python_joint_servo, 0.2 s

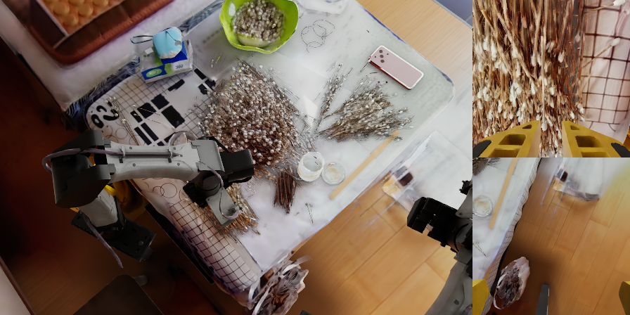R joints -12 78 97 -84 -5 -11, 274 -353 309, 43 1 -90, 0 -100 -1, 94. L joints -47 93 59 -59 0 67, 176 122 67, -3 4 -100, -91 41 5, 14. Camera -59 -77 1088, 33 17 -93, 45 -89 0
right.servo_j([-0.205, 1.356, 1.690, -1.473, -0.090, -0.184])
right.gripper.move(0.094)
left.servo_j([-0.824, 1.621, 1.024, -1.029, 0.004, 1.170])
left.gripper.move(0.014)

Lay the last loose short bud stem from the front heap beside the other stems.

left.servo_j([-0.839, 1.614, 1.043, -1.024, 0.002, 1.152])
left.gripper.move(0.016)
